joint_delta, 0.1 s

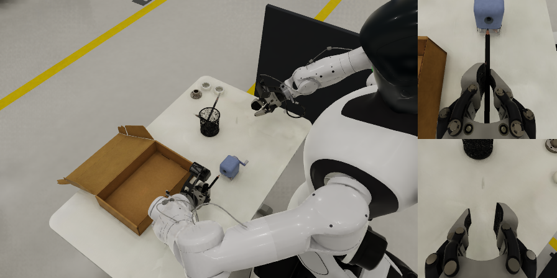R joints -43 -14 3 -91 -31 -17 -6, 443 -317 63, 58 58 -58, 71 -71 1, 39. L joints 10 -44 35 -76 48 -39 29, 401 134 65, -5 -83 -56, -100 5 1, 6. Camera 47 666 1126, 35 -54 -77, -84 -54 0

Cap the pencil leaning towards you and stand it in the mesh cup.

R518451505518519516588493 L500500500500500500500494
